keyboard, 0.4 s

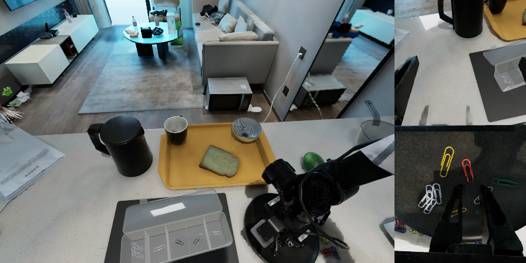R 222 530 133, -2 100 0, -47 -1 88, 16. L -285 288 -23, 7 26 96, 99 8 -9, 101. Camera 573, 0 74 68, 100 0 0

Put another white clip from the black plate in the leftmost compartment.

R> d10 f1 w16 i1 e22 x1
